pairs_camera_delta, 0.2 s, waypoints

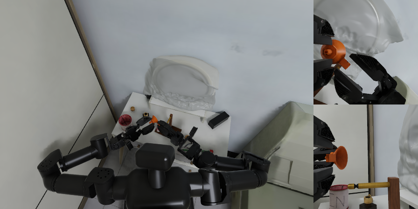R 14 121 1091, -75 -57 34, -4 55 83, 37. L -34 106 1100, 84 -49 21, 42 85 31, 27. Camera 1175, -2 -57 -82

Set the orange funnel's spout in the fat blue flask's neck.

R: position x=+0 y=-1 z=+1 rotation rx=+0.5 ry=+0.4 rz=+0.4 grip=-37 | L: position x=+0 y=+0 z=+0 grip=-27
